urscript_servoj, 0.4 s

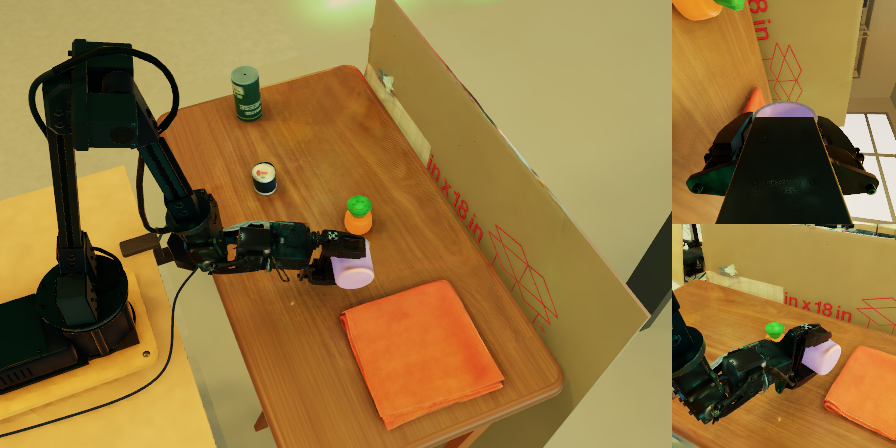R joints -11 11 67 10 -68 -87, 293 -80 72, 92 -33 -19, 15 -14 98, 48. Camera 87 -500 746, 25 56 -79, 91 -40 0
servoj([-0.1966, 0.1921, 1.1713, 0.1740, -1.1849, -1.5099])
rq_move(18)

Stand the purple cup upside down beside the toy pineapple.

servoj([-0.1116, 0.1487, 1.2247, 0.0959, -1.1618, -2.1783])
rq_move(75)
